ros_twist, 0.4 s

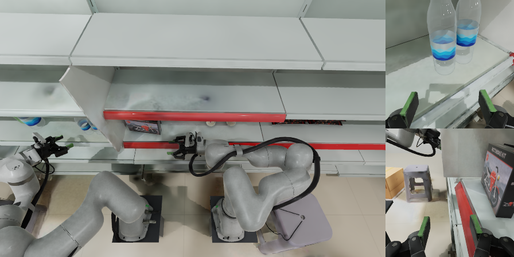R 312 83 65, 6 98 -18, 100 -5 6, 60. L 341 669 82, 76 -52 -40, -56 -83 2, 86. Camera -179 -33 1054, 53 -2 -84, 0 -100 2

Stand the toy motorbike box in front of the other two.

right_twist: {linear: {x: 0.001, y: 0.001, z: 0.000}, angular: {x: 0.00, y: 0.00, z: 0.00}}
right_gripper: {position: 0.060}
left_twist: {linear: {x: 0.000, y: 0.000, z: 0.000}, angular: {x: 0.00, y: 0.00, z: 0.00}}
left_gripper: {position: 0.085}
